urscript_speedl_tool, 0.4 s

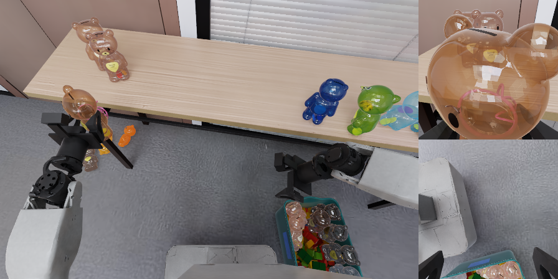R 229 649 196, -49 87 0, 23 14 96, 89. L -333 470 331, 0 8 100, 100 0 0, 52. Base. Camera 1321, 0 88 48, 100 0 0

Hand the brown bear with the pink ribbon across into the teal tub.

speedl(in_tool([0.253, 0.008, -0.066, 0.28, 0.19, -0.71]), a=5) # right
rq_move(1) # right
speedl(in_tool([-0.120, 0.262, -0.083, -0.81, -0.01, 0.04]), a=5) # left
rq_move(138) # left
set_base([0.000, 0.000, 0.000])
